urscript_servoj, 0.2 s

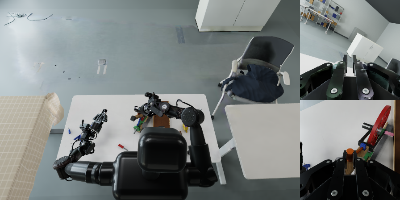R joints 114 3 -27 65 18 11 -33, 437 74 226, 33 38 -87, -5 -91 -42, 15. L joints -14 43 -38 -70 77 31 -30, 469 334 171, 95 -31 0, -27 -83 50, 13. Camera -134 13 1267, 54 -1 -84, 1 -100 2
servoj([1.9834, 0.0477, -0.4772, 1.1289, 0.3080, 0.1872, -0.5771]) # right
rq_move(213) # right
servoj([-0.2360, 0.7577, -0.6701, -1.2253, 1.3459, 0.5350, -0.5151]) # left
rq_move(216) # left

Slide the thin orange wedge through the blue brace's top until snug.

servoj([1.9715, -0.0277, -0.5045, 1.2344, 0.2344, 0.1722, -0.4540]) # right
rq_move(255) # right
